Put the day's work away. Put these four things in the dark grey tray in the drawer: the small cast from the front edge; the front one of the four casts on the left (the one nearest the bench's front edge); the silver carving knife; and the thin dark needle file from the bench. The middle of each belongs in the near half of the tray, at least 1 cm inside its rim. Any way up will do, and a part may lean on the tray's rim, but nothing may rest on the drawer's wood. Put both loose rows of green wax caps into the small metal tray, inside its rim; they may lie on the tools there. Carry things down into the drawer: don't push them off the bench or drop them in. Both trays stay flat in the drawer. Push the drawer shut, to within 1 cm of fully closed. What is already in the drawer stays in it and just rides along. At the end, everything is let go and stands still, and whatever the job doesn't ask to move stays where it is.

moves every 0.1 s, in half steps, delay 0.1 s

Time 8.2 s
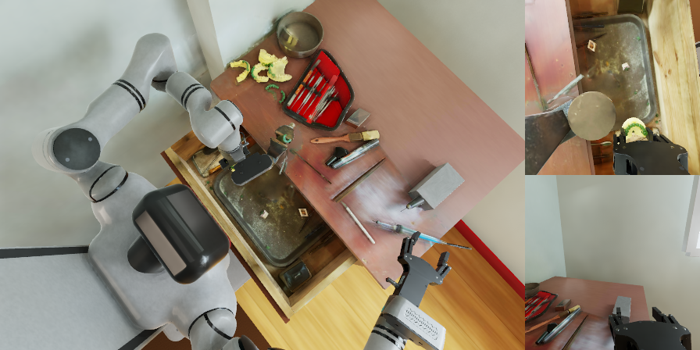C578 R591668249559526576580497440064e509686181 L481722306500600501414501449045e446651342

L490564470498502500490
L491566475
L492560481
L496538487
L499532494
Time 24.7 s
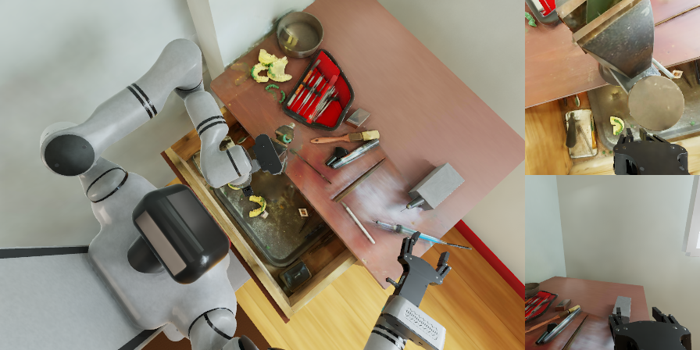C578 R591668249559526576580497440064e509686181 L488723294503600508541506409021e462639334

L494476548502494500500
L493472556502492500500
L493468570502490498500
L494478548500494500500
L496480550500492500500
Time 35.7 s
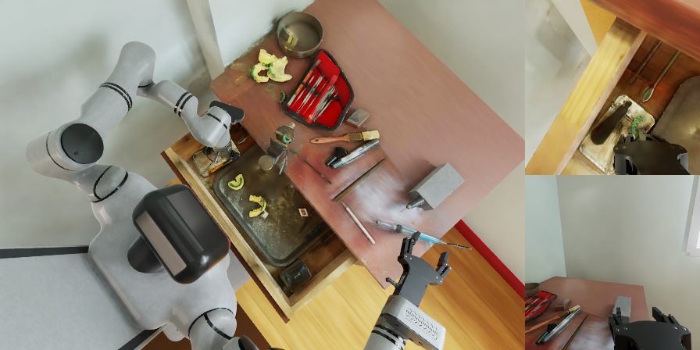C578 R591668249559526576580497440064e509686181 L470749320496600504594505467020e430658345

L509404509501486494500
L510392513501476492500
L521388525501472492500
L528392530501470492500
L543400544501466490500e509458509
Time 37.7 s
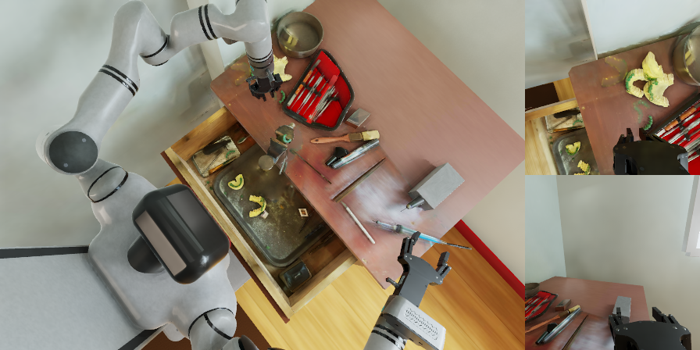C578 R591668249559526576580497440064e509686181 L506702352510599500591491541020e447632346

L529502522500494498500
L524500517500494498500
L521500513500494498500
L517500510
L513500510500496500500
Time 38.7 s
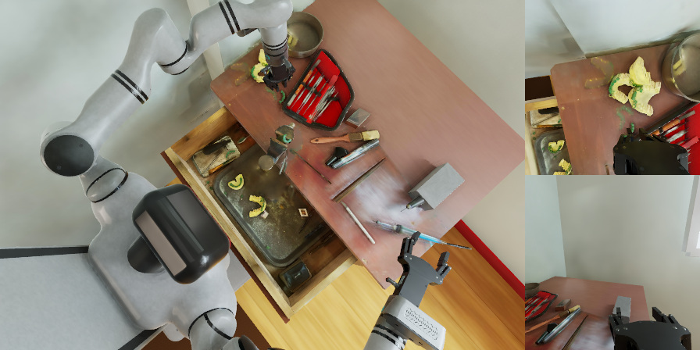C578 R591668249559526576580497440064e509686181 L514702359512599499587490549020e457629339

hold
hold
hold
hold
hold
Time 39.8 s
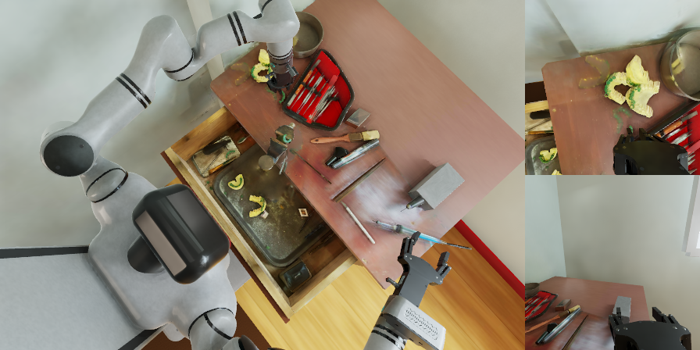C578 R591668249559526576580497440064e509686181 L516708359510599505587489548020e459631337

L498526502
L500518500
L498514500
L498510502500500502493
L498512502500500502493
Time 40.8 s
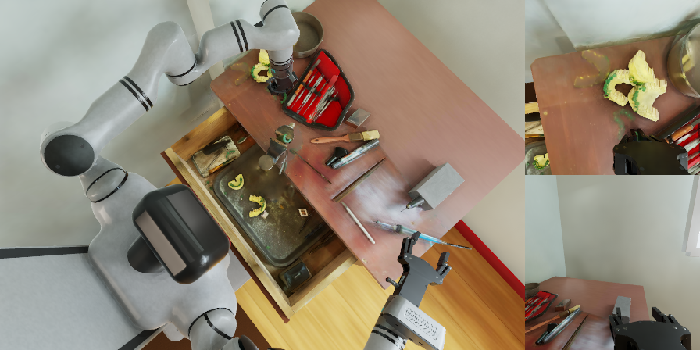C578 R591668249559526576580497440064e509686181 L517713360510599505587489547009e460634336

L494484501
L492464501
L487444506
L483436510
L487460508
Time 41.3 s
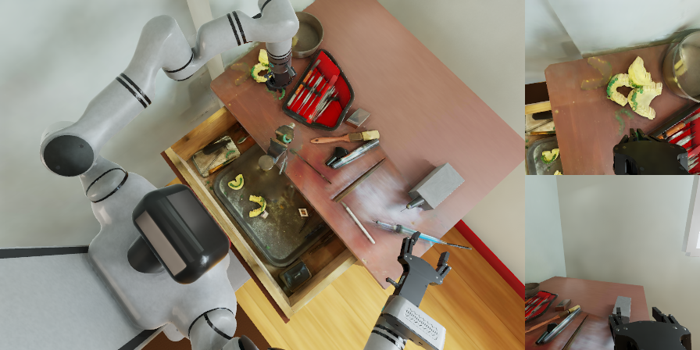C578 R591668249559526576580497440064e509686181 L514704360509599505587490548009e459630337

L496486503
hold
hold
hold
L476498481500508500492
L455496462500516500492
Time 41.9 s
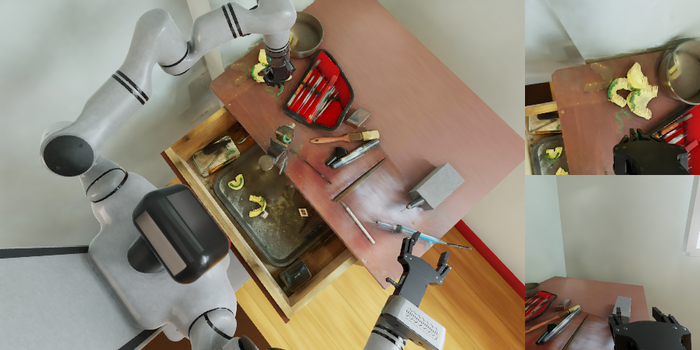C578 R591668249559526576580497440064e509686181 L513702358510599506588489546009e455629340

L455500474500512502492
L453504476500510502492
L451504461502514502492
L441506458502518502492
L459504474500512500492
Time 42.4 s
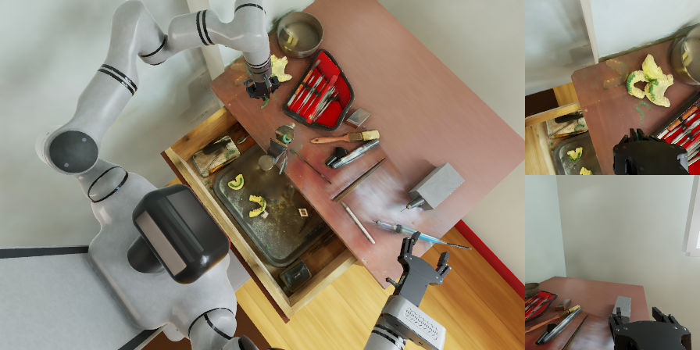C578 R591668249559526576580497440064e509686181 L502702349509599505593490534009e444633347

L459508476500510502492
L452514464502516502492
L443518454502518502492
L461512473500512502492
L463518475500512502492e479526503
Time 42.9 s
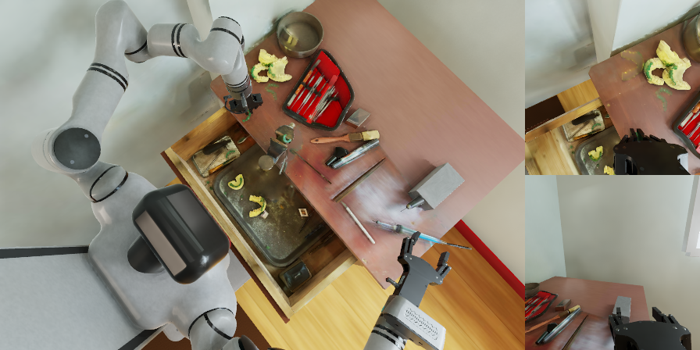C578 R591668249559526576580497440064e509686181 L490705340509600505597491521009e435637350

L456524464502516500492e473534503
L447534455499520504492
L465522473500512502492
L469528474500512502492
L464540467502518502492
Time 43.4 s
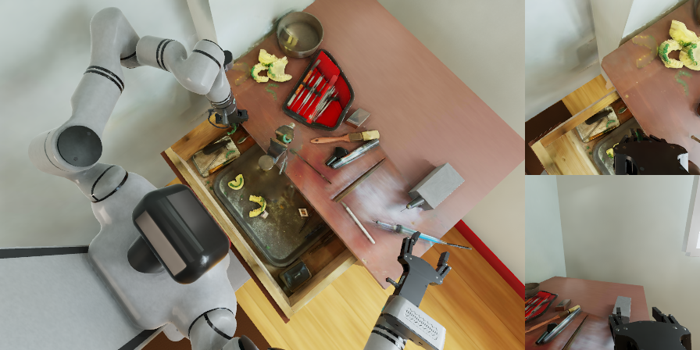C578 R591668249559526576580497440064e509686181 L481710332508600504599492508009e429642351

L455548460500522502492
L471530474500514500492
L476536481500512502492
L475550477500518502492
L466560467500520502492
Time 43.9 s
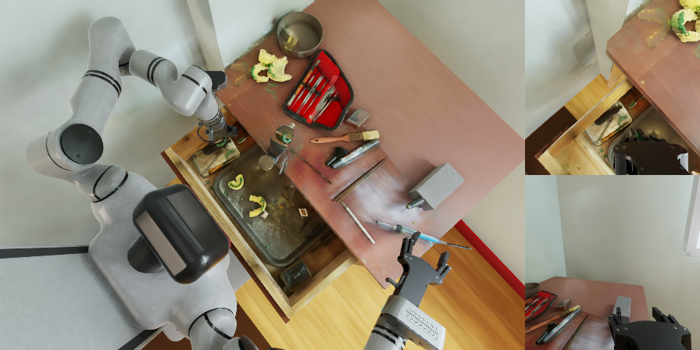C578 R591668249559526576580497440064e509686181 L472720326507600504599493493009e424648350

L479540479500512500492
L486544484498514502492
L488560486500518502492
L482566482500518502492
L490546487498512500492e482534484
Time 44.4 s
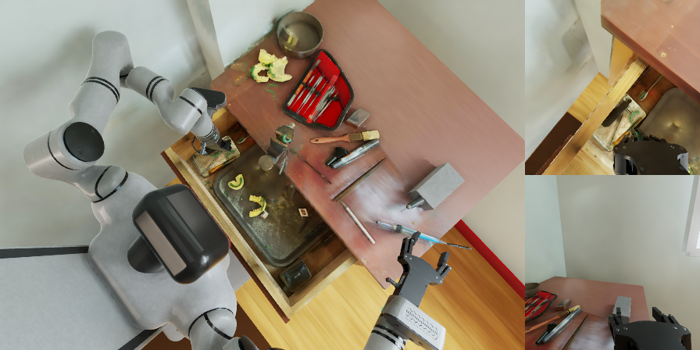C578 R591668249559526576580497440064e509686181 L467734321506600503597495477009e419656348

L495538493498506500492e486530484
L498540498500506502492
L499536496
L501528496500504500492
L498524498
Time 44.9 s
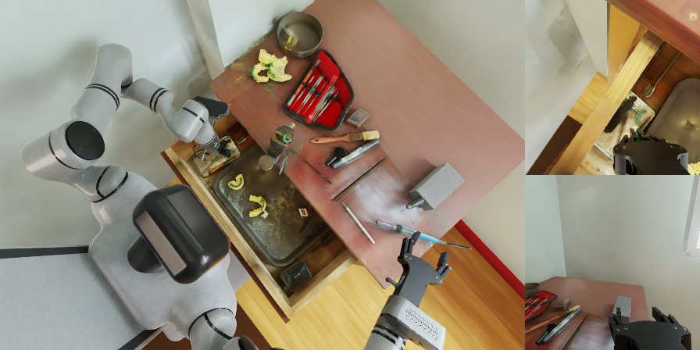C578 R591668249559526576580497440064e509686181 L466744319506600503595495470009e417662344

L498520500500504500492
L500516498
L500516498
L500516498498502500492
L498516498
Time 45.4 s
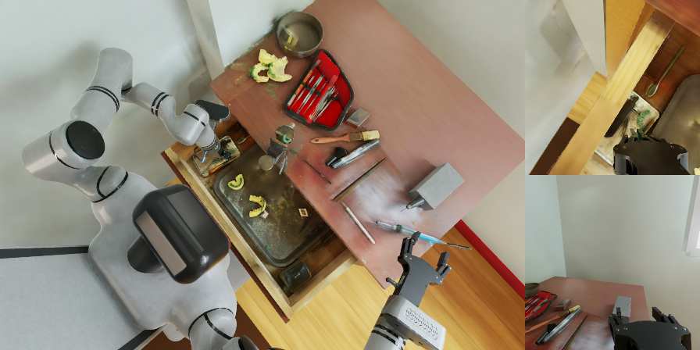C578 R591668249559526576580497440064e509686181 L466748319506600502594495467009e416664343

L498510500500502500492
L498506500500502500514
L500502500500500500513
L500502500500500502511
hold
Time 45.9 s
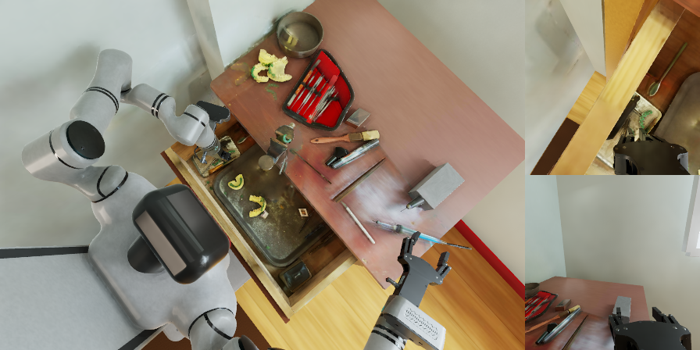C578 R591668249559526576580497440064e509686181 L465750319506600502594495467019e415664343

hold
hold
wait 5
L500474500
L500446500
L503420504502500500500
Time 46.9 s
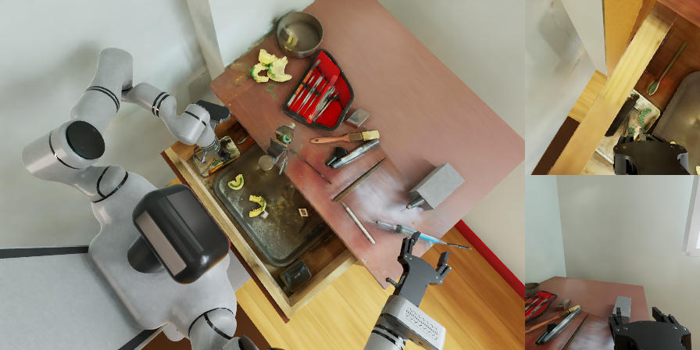C578 R591668249559526576580497440064e509686181 L465747318505600501594496467020e417663344

L503408508503500504500
L507404511503502506500
L511402511503502506500
L513402512503500506500e549450512
L511402511503500506500e547444510
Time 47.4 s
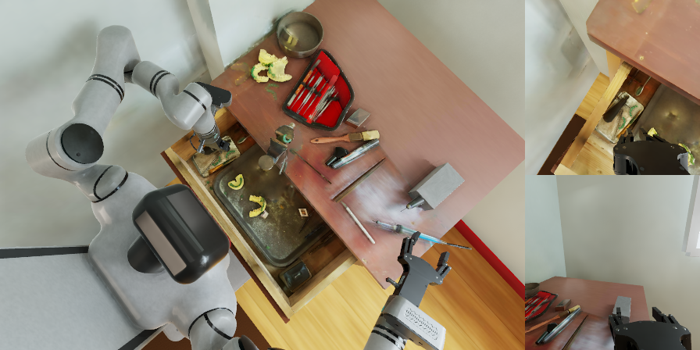C578 R591668249559526576580497440064e509686181 L467720320500600503594501467020e426650349

L507420509
L507436509504502502500
L503468506
L504490502e504480502
Le498488504
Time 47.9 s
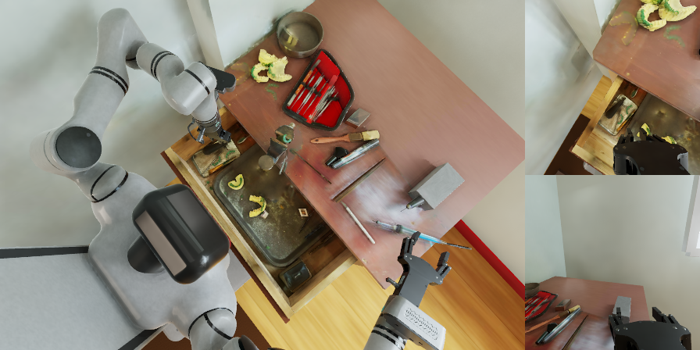C578 R591668249559526576580497440064e509686181 L468708321497600504594505466020e433641350

hold
hold
hold
R496508503488498498460
R491516507478496499460
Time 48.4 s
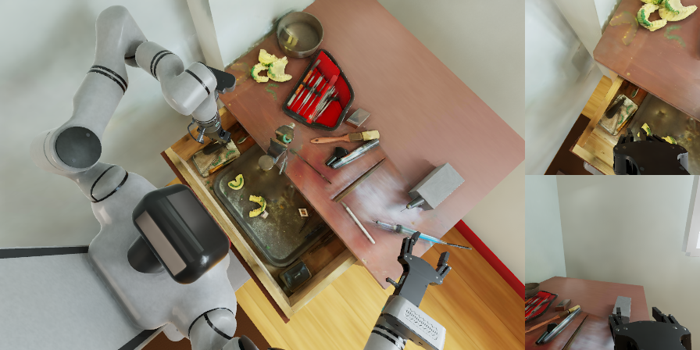C578 R590669249559529576580495440052e511685180 L468708322497600504594504466020e433640350

R487520508468492498466
R485524508464490495485
R485522508462488495495
R485524508462486497500
R487522508462486497500
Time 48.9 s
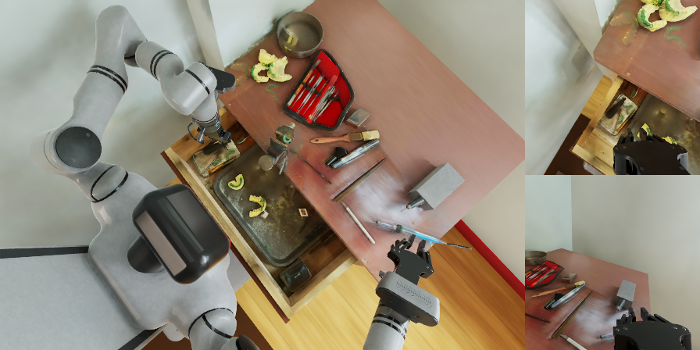C578 R586675252553548570584479450018e520679177 L468708322497600504594504466020e433640351

R487524508464486497500
R487522508464484497500
R487522508464484499500
R487520508466482500500
R487520508468480500500
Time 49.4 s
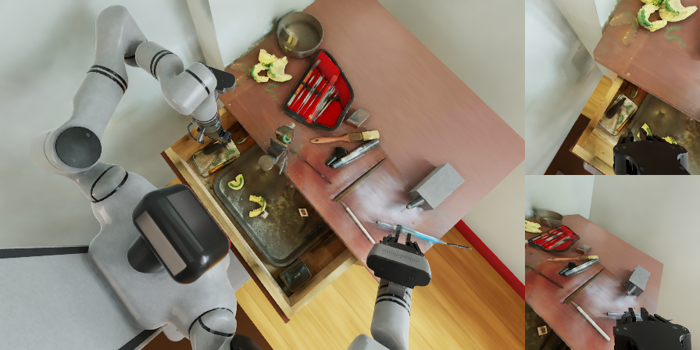C578 R582682254544569558590466472018e535668179 L468708322497600504594504466020e433640351

R485522510467480502500
R483522510467480504500
R483520510467478504500
R485520510469476504500
R484520512471476504500
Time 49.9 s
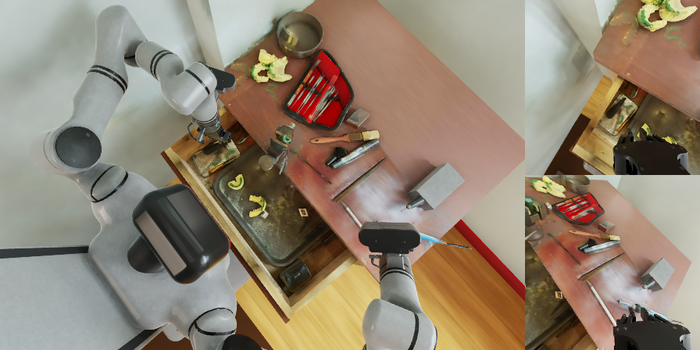C578 R577689257532585542594465501018e545657187 L468708322497600504594504466020e433640351

R482522512471478506500
R480522512473476509500e524452535
R482520512473474509500e520450535
R487518510475476509500
R482518514474476511500
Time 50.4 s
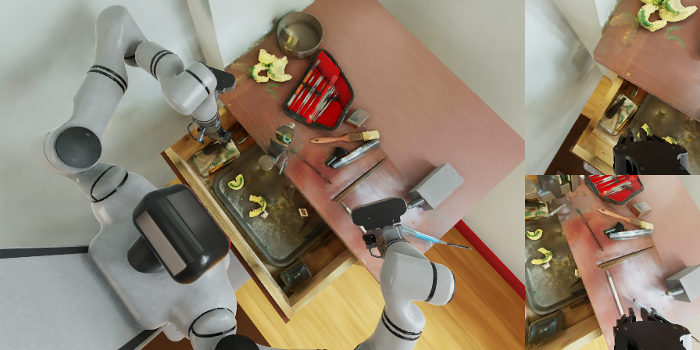C578 R573696259517596522592477532018e551646198 L468708322497600504594504466020e433640351

R480520512476476511500
R482516512483480510500
R487514508487484508500e502474531
R491508507491490505500e504476515
R495502507493492505500
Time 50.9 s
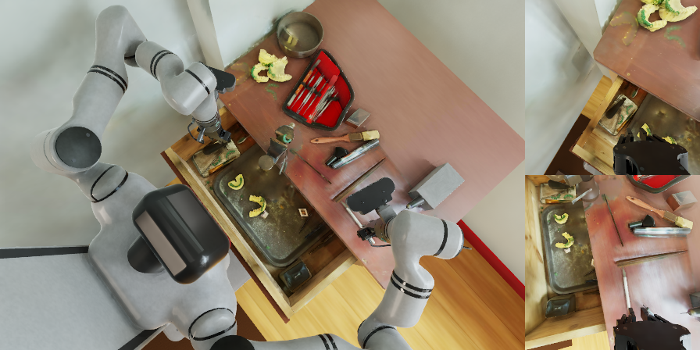C578 R569700261506599508587491549018e552640209 L468708322497600504594504466020e433640351

R493506505491490507500
R491510507491490507500
R489512507491488507500
R491508505491490505500
R494504503496496503500
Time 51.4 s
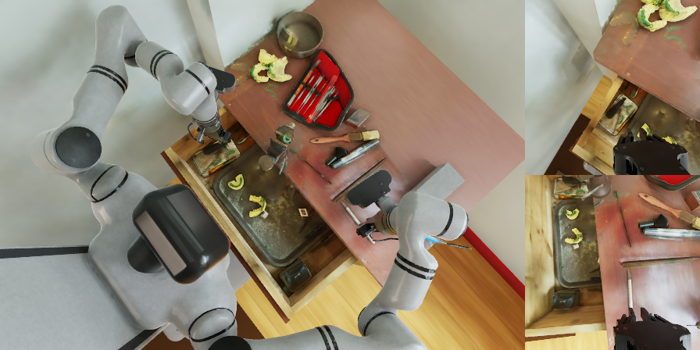C578 R568702262501600501582499557018e551638214 L468708322497600504594504466020e433640351

hold
Re502492496
Re502492496
R502496500
hold
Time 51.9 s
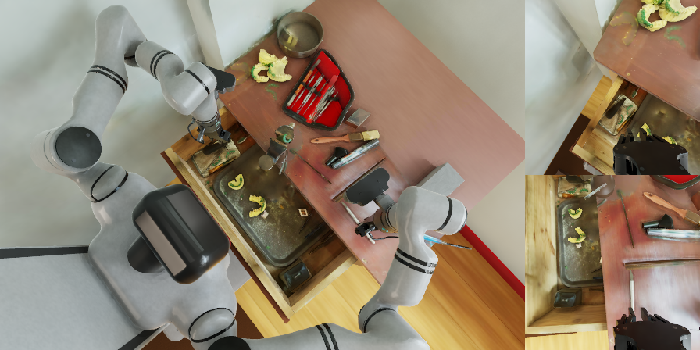C578 R567703262500600500581500558018e551637215 L468708322497600504594504466020e433640351

hold
hold
hold
hold
hold
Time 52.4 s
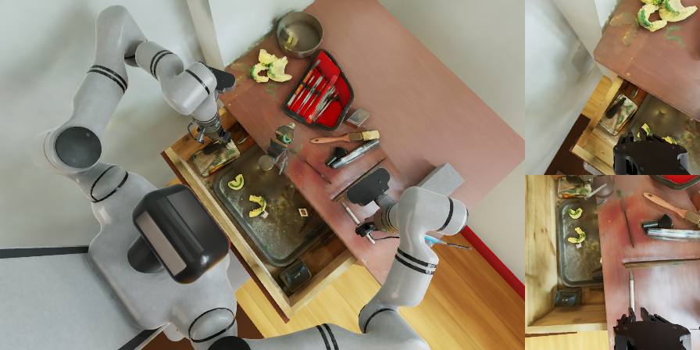C578 R567703262500600500582500558018e551637215 L468708322497600504594504466020e433640351

R502520502
R502538502500498500500
R500544500
R498538500
R498530500
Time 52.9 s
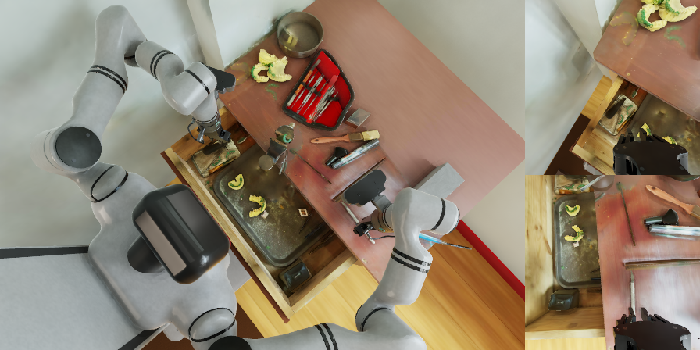C578 R567709262500600500581500558018e551639215 L468708322497600504594504466020e433640351

R498522498
R500514498
R500510498
R500508500500498500494
R498506500500498500494
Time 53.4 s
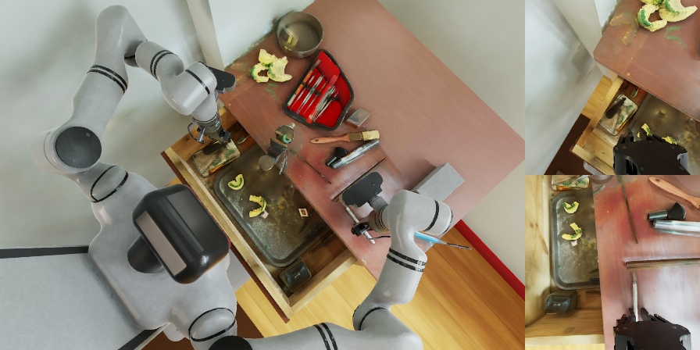C578 R567713262500600500581500559017e551642214 L468708322497600504594504466020e433640351

R498506498500500500484
R500504498500500500487
R500502500500500500494
R500502500500500500494
R500502500500500500494
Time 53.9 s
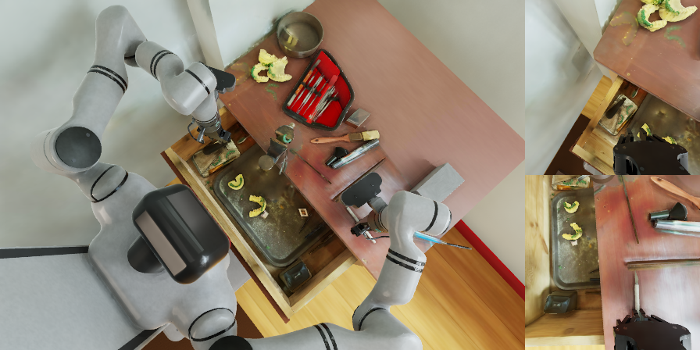C578 R567713262500600500581500559007e551642214 L468708322497600504594504466020e433640351

R500484500
R500466500
R500444500
R500434500
R502456500
R502484500
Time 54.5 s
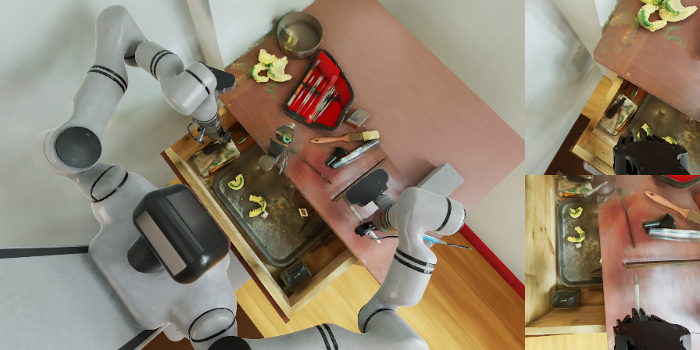C578 R567703262500600500581500559007e551637215 L468708322497600504594504466020e433640351

hold
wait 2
R471502490500502500494
R444504483502506500494
R432514479502506502494
R434520479502506502494
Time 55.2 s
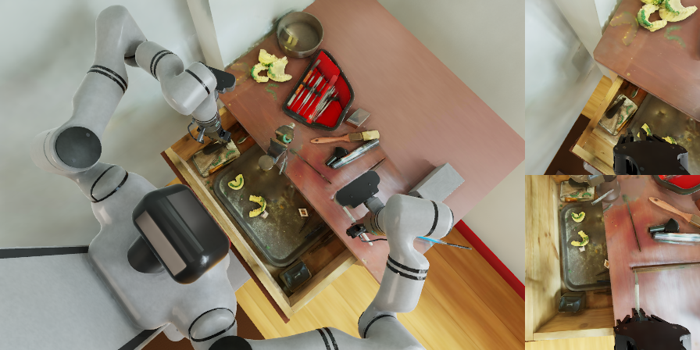C578 R560703260500600501583499556007e552639212 L468708322497600504594504466020e433640351

R436522484502506502494
R435526488500506502494e501510480
R435530490500506502494e500508486
R439528490502506500494
R441534492500506500494
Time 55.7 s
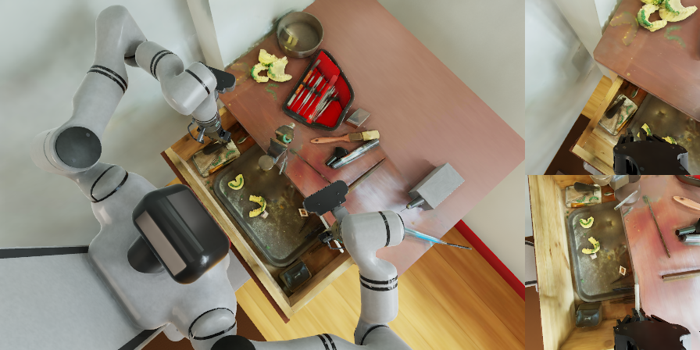C578 R544709257499600502587500549007e551644207 L468708322497600504594504466020e433640351

R438540496500506502494
R442538496500506502494
R444542497500506500494e491524505
R444544499500508500494e489526509
R446542499502508500494
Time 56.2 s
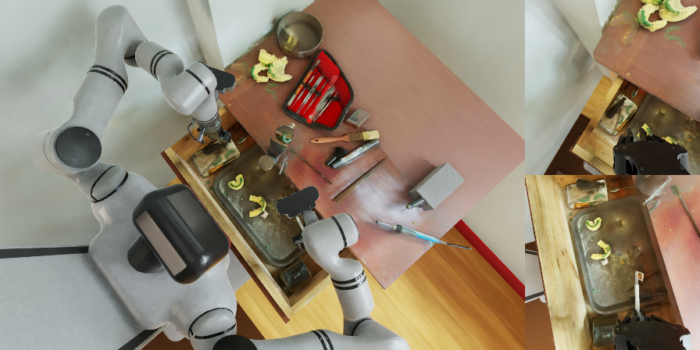C578 R529719255499600501591500542007e548652208 L468708322497600504594504466020e433640351

R447548501500508500494
R447552501500508502494
R451550504500508502494
R458556501500508500494
R461560503500510500494
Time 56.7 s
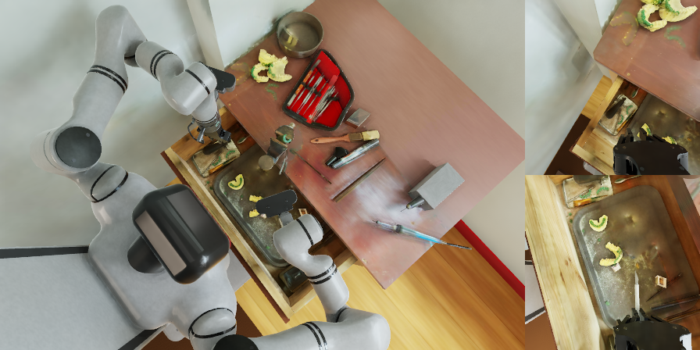C578 R517732254500600500594500535007e544661210 L468708322497600504594504466020e433640351

R464554501500510500494
R477534503500506500494
R488528502502504502494
R496532503
R494532501500504500494
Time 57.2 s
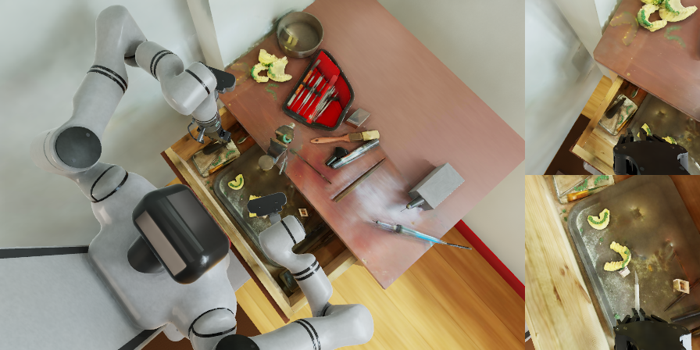C578 R512744254500600500596500528007e539669210 L468708322497600504594504466020e433640351

R494526503
R494520501500504500494
R496516501
R498514502
R498514502
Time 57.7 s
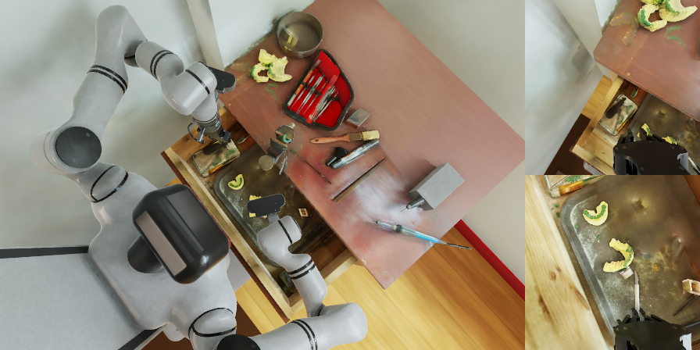C578 R511749254500600500597500526007e537671209 L468708322497600504594504466020e433640351

R498516502500502500494
R496514501
R496506501500502500514
R498502502500502500513
R500500502500500500510
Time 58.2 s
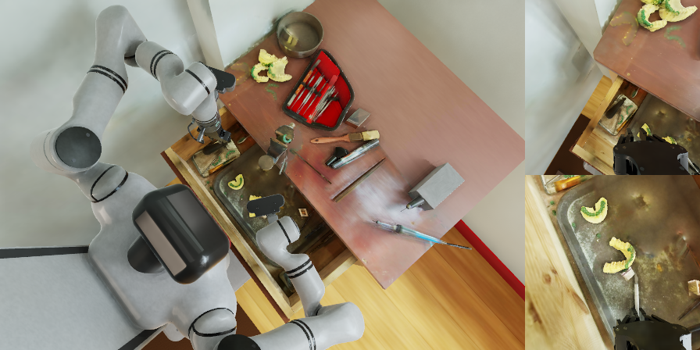C578 R510752254500600500597500525013e536672209 L468708322497600504594504466020e433640351

hold
hold
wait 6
R500472500
R500444500
R505418511502486500500
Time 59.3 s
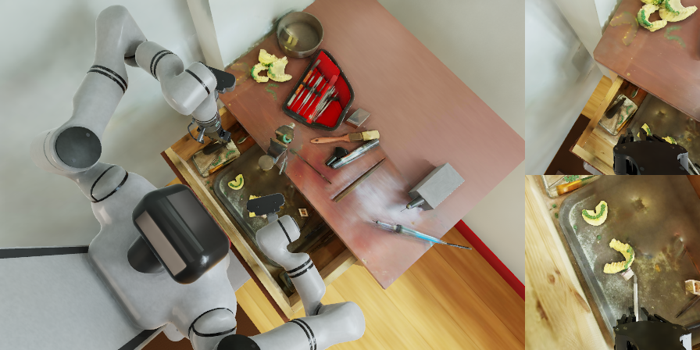C578 R510748255500600500597500525018e537671211 L468708322497600504594504466020e433640351

R510406517500474500500
R516406534500474498500
R520412545500476498500
R525418556500476498495
R528422560500478498495
